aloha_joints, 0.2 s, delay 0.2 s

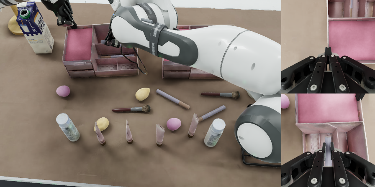R joints 27 51 20 -59 5 132 -59, 625 200 125, 9 49 -86, 99 6 13, 12. L joints 7 29 -14 -87 -9 117 85, 702 345 114, 3 -26 -96, -99 -12 0, 3. Camera -5 -3 863, 50 8 -86, 9 -99 -4
[0.129, 0.502, -0.247, -1.522, -0.165, 2.049, 1.489, 0.03, 0.479, 0.893, 0.352, -1.031, 0.082, 2.301, -1.033, 0.14]

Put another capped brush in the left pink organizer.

[0.129, 0.502, -0.247, -1.522, -0.165, 2.049, 1.489, 0.00, 0.465, 0.948, 0.386, -0.985, 0.106, 2.345, -1.095, 0.00]
